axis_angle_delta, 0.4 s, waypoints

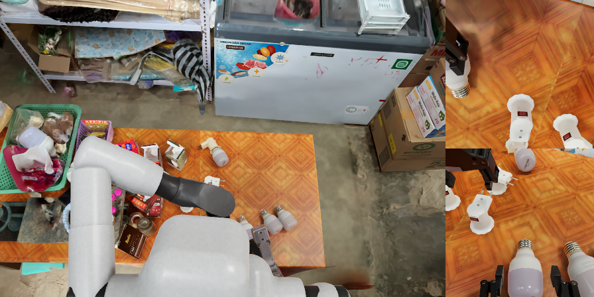R 228 -115 73, 77 30 -56, 36 -93 0, 58. L 322 14 106, 31 9 -95, -28 96 0, 54. Camera -26 -31 1240, 43 1 -90, 3 -100 0

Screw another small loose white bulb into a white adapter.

right position: -0.3 -3.0 1.8; rotation: 0.21 -0.27 0.94 2.1; gripper: 5.8
left position: 2.4 -0.2 1.3; rotation: -0.06 0.06 1.00 16.3; gripper: 5.4
